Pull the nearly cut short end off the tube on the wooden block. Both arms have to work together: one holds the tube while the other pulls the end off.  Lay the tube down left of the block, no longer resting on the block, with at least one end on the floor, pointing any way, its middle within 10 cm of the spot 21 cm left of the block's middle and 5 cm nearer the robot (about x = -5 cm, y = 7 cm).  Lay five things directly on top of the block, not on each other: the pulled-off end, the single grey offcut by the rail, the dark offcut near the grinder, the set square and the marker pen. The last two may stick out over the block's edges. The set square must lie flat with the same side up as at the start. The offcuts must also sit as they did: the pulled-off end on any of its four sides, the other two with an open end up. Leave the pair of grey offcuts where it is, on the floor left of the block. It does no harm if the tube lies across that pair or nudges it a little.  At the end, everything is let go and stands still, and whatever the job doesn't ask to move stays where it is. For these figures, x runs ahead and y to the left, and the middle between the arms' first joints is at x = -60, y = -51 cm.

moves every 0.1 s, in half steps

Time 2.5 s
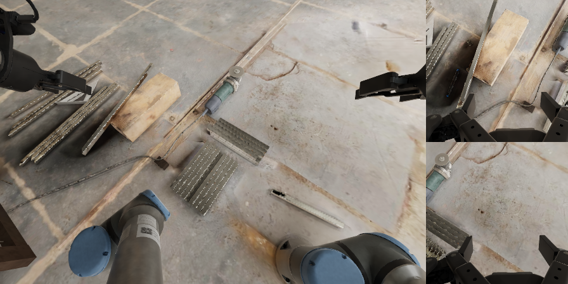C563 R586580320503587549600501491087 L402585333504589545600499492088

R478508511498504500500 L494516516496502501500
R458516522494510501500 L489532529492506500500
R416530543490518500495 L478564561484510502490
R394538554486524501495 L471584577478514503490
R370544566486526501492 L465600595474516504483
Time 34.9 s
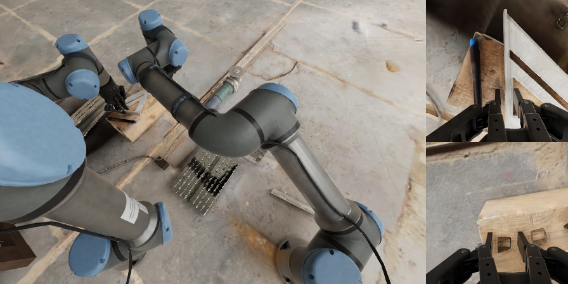C563 R433657415490599512430502429036 L391654370500600500515500599020

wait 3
R502482500 L501474498
R502464500 L501450498
R521434485500500500509 L506406484500500500528
R539416472500500500509 L510384473500500500528
R560414457500500500520 L511394469500500500540
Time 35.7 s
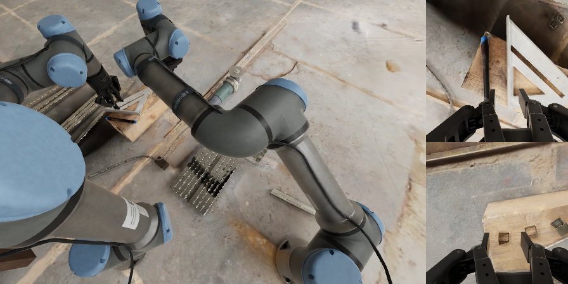C563 R437646412491599512430502429045 L392638367500600500515500599040

R564420456500500500512 L509422475500500500527
R553444463500500500515 L505464486500500500515
R537456475500500500505 L501482494
R518480490
R509490496
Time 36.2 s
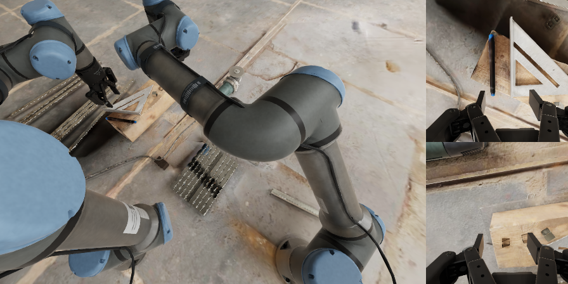C563 R446636405491599512430502429061 L393631365500600500516500599062

hold
hold
hold
hold
hold
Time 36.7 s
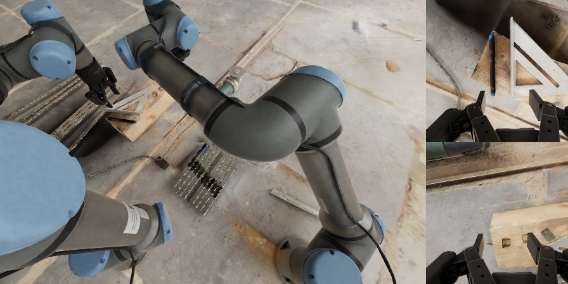C563 R446636405491599512430502429061 L393631365500600500515500599062

hold
hold
hold
hold
hold
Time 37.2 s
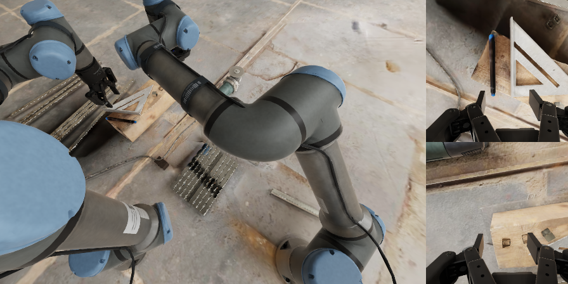C563 R446635405491599512430502429061 L393631365500600500515500599062

hold
hold
hold
hold
hold
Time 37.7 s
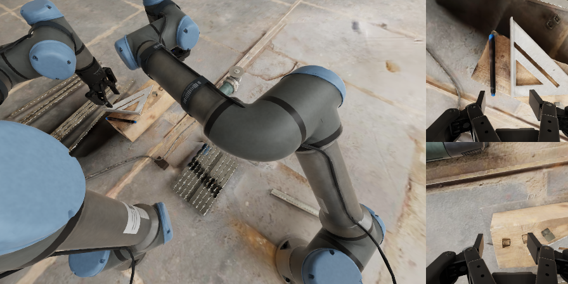C563 R446635405491599512430502429061 L393631365500600500515500599062

done
